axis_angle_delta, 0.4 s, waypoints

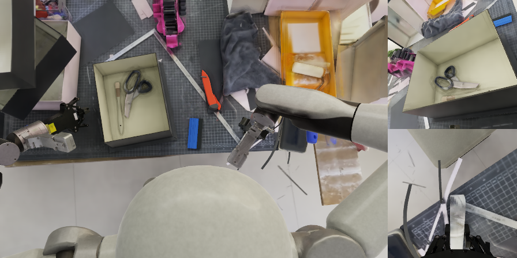R 300 -176 29, -8 5 -100, 56 83 0, 22. L 370 320 91, 52 -63 -58, -81 -15 -57, 0. Camera 126 3 1062, 18 0 -98, -2 -100 0

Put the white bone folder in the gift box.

right position: 4.8 11.6 5.3; rotation: 0.66 -0.73 0.18 17.0; gripper: 0.0
left position: 0.0 0.0 0.0; rotation: 0.55 0.43 0.71 0.1
